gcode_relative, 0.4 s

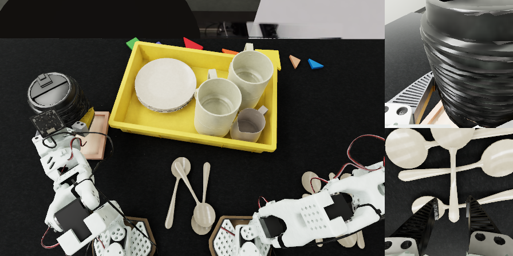R 59 -322 63, 1 0 -100, -97 23 -1, 21. L 215 266 96, 77 58 -27, 56 -81 -16, 82. Camera -14 -1 559, 42 -3 -91, -1 -100 3

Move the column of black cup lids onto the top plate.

T1 G91 G1 X0.0 Y0.0 Z0.0 A0.0 B0.0 C0.0 S21.7
T2 G91 G1 X56.9 Y-44.9 Z39.3 A2.0 B-2.3 C-13.3 S67.8
